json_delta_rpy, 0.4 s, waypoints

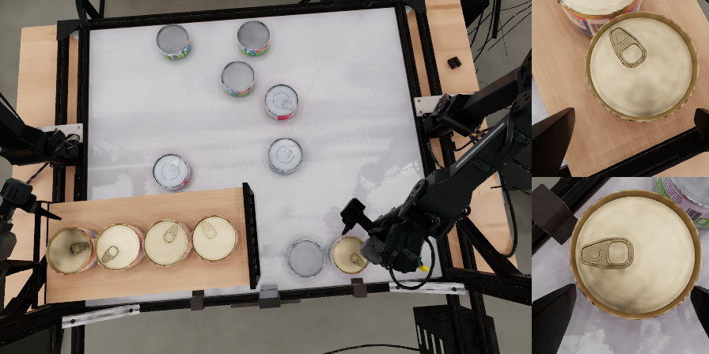R -271 -230 40, -30 35 -89, 75 67 1, 79. L -210 379 209, -17 -43 -89, -92 40 -2, 79. Camera -231 -22 789, 18 -1 -98, -8 -100 -1

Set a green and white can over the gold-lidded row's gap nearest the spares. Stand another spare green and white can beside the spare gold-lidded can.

{"right": {"position": {"x": 15.5, "y": -15.4, "z": 16.0}, "rotation": {"roll": 0.8, "pitch": 1.0, "yaw": 16.7}}, "left": {"position": {"x": 78.6, "y": -60.3, "z": 7.2}, "rotation": {"roll": 0.0, "pitch": 0.0, "yaw": 9.6}}}
